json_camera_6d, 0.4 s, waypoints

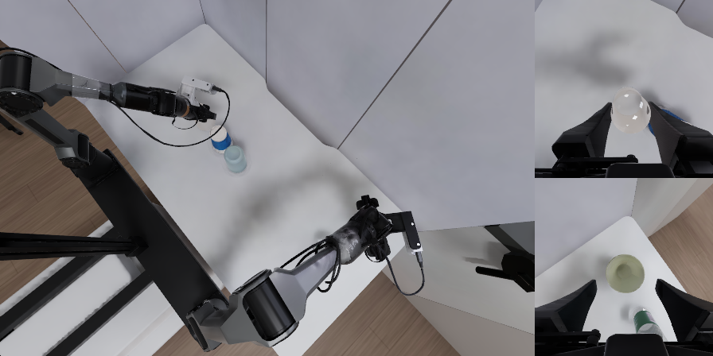R 302 141 681, 42 22 88, 11 95 -29, 96. L -231 -226 817, 13 -17 98, 95 29 -8, 54. Camera 832, 0 -27 -96
{"right": {"position": [0.302, 0.141, 0.681], "rotation": [0.903, -0.221, -0.370, 0.115, 0.951, -0.287], "gripper": 0.096}, "left": {"position": [-0.231, -0.226, 0.817], "rotation": [0.268, -0.943, -0.196, 0.955, 0.287, -0.077], "gripper": 0.054}}

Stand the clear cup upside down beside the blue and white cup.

{"right": {"position": [0.301, 0.140, 0.681], "rotation": [0.902, -0.221, -0.371, 0.115, 0.951, -0.287], "gripper": 0.097}, "left": {"position": [-0.233, -0.226, 0.819], "rotation": [0.271, -0.942, -0.197, 0.955, 0.289, -0.071], "gripper": 0.053}}
